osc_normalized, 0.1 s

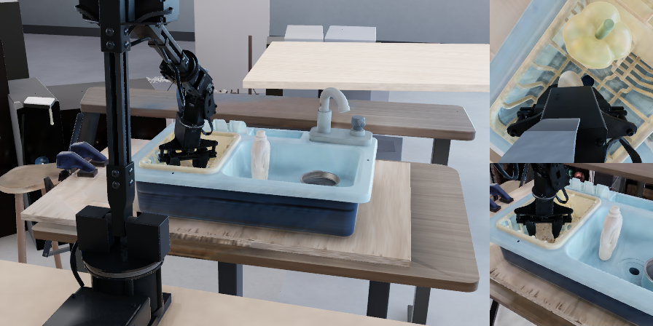R 299 24 58, 14 20 -97, 62 -78 -7, 30. Camera -591 -294 452, 90 22 -37, 24 -97 0

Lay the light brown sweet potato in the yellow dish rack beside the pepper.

[0.000, -0.008, -0.002, 0.001, 0.001, 0.004, 1.00]
